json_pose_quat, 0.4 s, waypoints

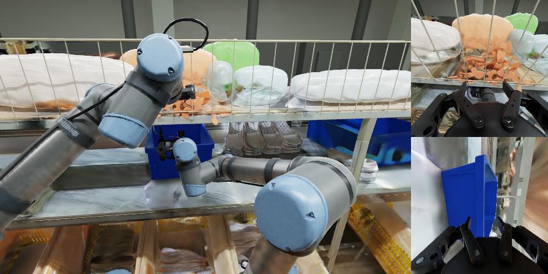R 455 32 188, 93 4 -37, 37 2 93, 67. L 205 64 452, 91 1 -41, 3 -100 5, 88. Camera -456 39 586, 92 -12 -36, -13 -99 0
{"right": {"position": [0.455, 0.032, 0.188], "rotation": [0.389, 0.573, 0.598, 0.403], "gripper": 0.067}, "left": {"position": [0.205, 0.064, 0.452], "rotation": [0.013, 0.840, 0.027, 0.542], "gripper": 0.088}}

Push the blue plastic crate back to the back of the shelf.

{"right": {"position": [0.401, 0.029, 0.210], "rotation": [0.388, 0.573, 0.598, 0.404], "gripper": 0.087}, "left": {"rotation": [0.013, 0.840, 0.026, 0.542]}}
